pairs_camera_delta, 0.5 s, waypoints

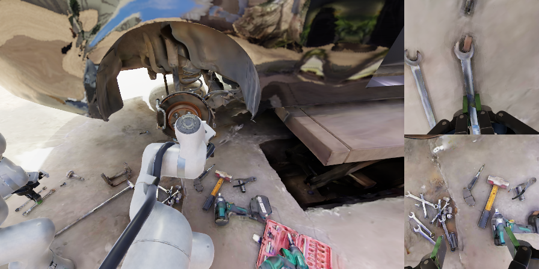R -25 104 827, 3 39 92, 100 -2 -3, 88. L -934 383 1065, 2 76 65, 93 22 -29, 12. Camera 980, 0 -79 -61

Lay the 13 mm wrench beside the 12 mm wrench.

L: position x=+0 y=-11 z=-8 rotation rx=+0.0 ry=-0.1 rz=-0.2 grip=+15
